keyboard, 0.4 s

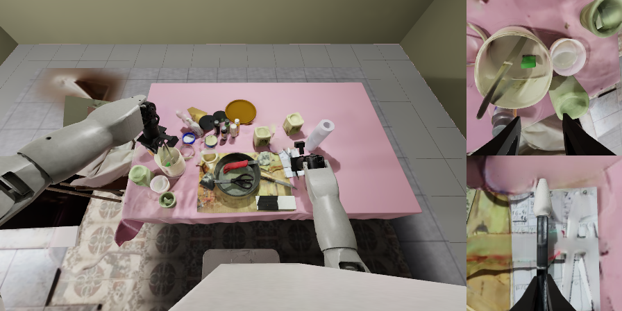R 317 866 413, -9 89 46, 99 2 14, 8. L -318 695 397, -9 98 -17, -33 -19 -92, 37. Base. Head 0 62. Camera 930, 1 89 46, 100 -1 0

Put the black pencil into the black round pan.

R> a23 r48 s9 q18 x8
